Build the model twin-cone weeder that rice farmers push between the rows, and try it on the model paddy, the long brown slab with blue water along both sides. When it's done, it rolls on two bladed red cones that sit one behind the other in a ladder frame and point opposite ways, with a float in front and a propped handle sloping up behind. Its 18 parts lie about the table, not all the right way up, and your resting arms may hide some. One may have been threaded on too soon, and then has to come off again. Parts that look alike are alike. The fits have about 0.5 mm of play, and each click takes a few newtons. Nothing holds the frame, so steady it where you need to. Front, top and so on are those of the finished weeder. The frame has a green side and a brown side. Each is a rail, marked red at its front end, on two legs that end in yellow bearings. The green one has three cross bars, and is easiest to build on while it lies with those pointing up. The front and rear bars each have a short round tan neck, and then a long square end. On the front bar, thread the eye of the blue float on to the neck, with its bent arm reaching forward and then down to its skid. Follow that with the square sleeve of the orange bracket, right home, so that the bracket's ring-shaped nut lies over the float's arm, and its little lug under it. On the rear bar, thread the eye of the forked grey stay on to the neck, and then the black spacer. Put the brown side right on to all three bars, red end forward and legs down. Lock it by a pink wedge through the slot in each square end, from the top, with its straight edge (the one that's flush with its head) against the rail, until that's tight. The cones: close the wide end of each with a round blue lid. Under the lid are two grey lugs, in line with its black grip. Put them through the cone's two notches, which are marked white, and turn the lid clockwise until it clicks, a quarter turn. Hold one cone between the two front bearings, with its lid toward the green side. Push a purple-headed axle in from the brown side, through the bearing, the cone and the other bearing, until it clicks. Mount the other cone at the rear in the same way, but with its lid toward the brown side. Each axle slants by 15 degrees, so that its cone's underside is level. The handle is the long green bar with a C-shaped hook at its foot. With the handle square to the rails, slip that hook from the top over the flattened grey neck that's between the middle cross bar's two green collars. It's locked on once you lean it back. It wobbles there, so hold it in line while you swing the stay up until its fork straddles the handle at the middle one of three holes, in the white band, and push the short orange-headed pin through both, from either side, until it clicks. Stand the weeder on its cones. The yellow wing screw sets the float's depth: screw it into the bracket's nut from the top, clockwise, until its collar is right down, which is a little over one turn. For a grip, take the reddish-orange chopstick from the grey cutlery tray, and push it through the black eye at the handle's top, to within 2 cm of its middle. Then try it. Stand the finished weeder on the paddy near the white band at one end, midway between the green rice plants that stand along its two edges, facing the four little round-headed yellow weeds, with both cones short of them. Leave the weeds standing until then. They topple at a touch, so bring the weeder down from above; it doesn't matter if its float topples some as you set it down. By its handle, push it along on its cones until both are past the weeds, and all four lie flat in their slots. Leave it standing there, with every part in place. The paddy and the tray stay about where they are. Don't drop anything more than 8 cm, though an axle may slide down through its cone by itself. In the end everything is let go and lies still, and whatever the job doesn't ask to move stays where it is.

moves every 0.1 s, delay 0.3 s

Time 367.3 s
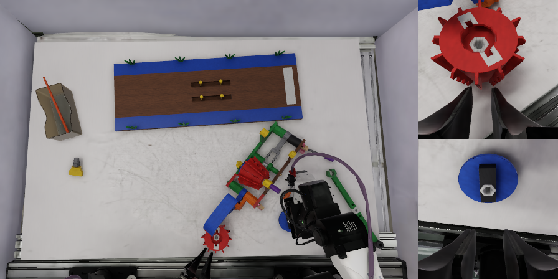C583 R567693216499600501598500522026 L505700195553526580583500445015

hold
L499500500500500500485
L499500500500500500485
L499500500500500499491
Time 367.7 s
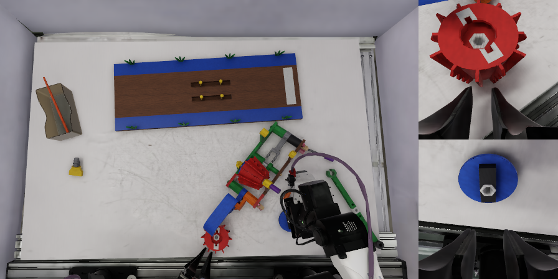C583 R567693216499600501598500522026 L505700195554527580583500444015

hold
hold
hold
hold
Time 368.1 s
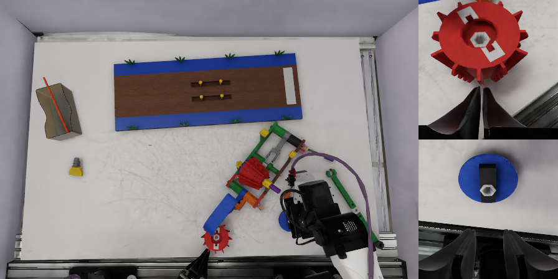C583 R567693216499600501598500522026 L504700195554527580583500444000

hold
L497491501501500503500
L494483501501500506500
L497472501501500503500
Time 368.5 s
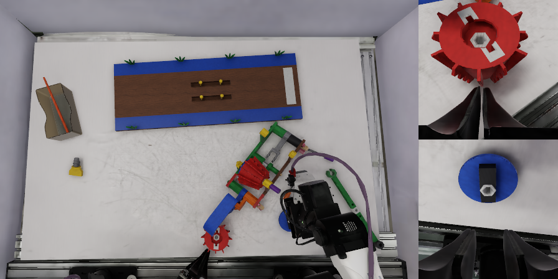C583 R567693216499600501598500522026 L504700195554527580583499444000

L503463499500500499500
L506472499
L504485499
L502494500
L502496500
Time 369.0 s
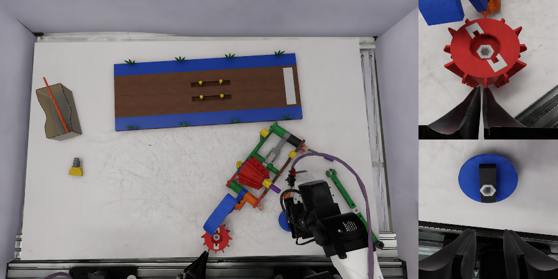C583 R567693216499600501598500522026 L504693196555526580583498444000

L503495499
L504494499
L504494499
L503495499
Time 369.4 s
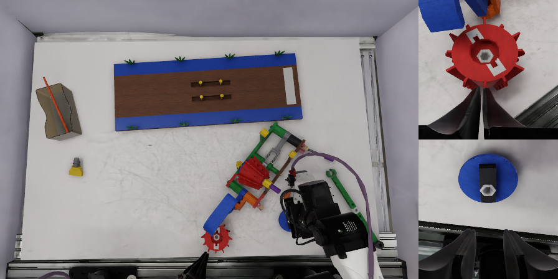C583 R567693216499600501598500522026 L503692196554527580583500444000

L501497500
hold
hold
hold
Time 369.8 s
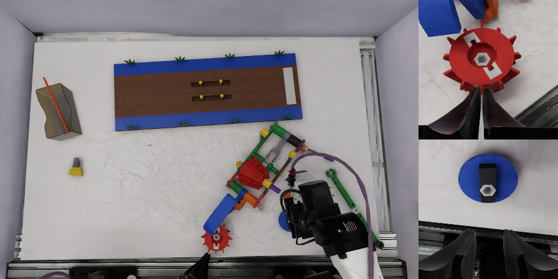C583 R567693216499600501598500522026 L504691195554527580583501444000

hold
hold
hold
hold
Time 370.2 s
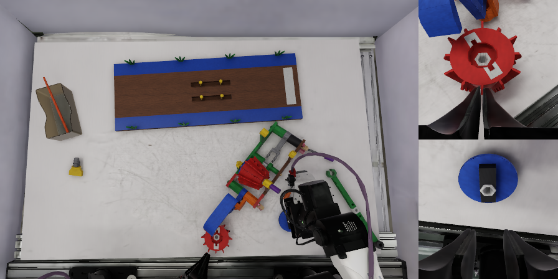C583 R567693216499600501598500522026 L504691195554527580583500444000

L502506499499500496514
L504512497499500493514
L504512497499500494513
L499520499
L496520500501499500500
L495520501
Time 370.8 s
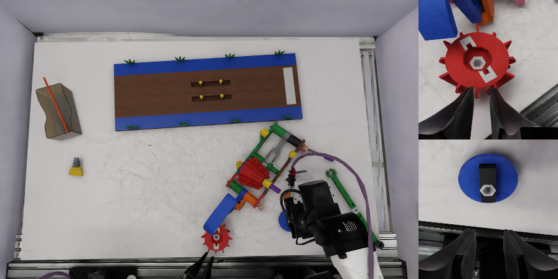C583 R567693216499600501598500522026 L506690195555525579583496444013

L494519501
L492519503502500503500
L492518504502500504500
L493517506502500504500
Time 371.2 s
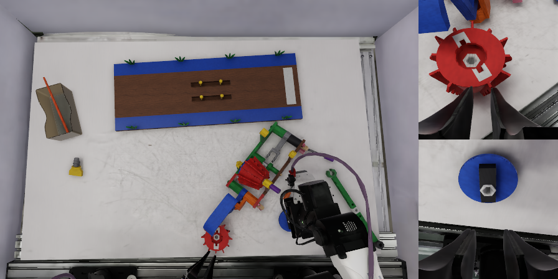C583 R567693216499600501598500522026 L507694195555524580583494444013

L493518507501499505500
L493516507501499504500
L493515504501500504500
L493512502501501503500
